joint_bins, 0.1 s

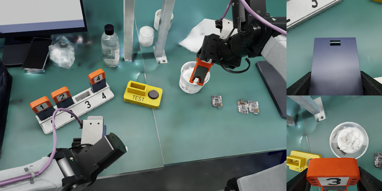R joints -2 90 82 -52 -7 17, 390 -305 222, 50 10 -86, -24 -94 -24, 53. L joints -64 93 43 -14 -32 -49, 227 54 62, 64 -10 -76, -12 -99 2, 53. Camera -1 -1 707, 49 -15 -86, -16 -98 8

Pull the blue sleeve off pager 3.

128 127 116 155 130 119 32 125 132 121 136 128 128 34
